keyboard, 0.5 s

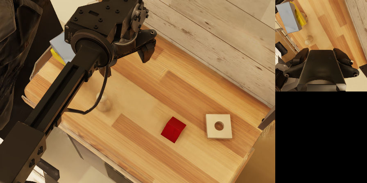R -20 618 265, 0 100 -1, 91 0 41, 55. Camera 767, 0 94 33, 100 0 0

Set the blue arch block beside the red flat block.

> a50 r5 w19 k1 q7
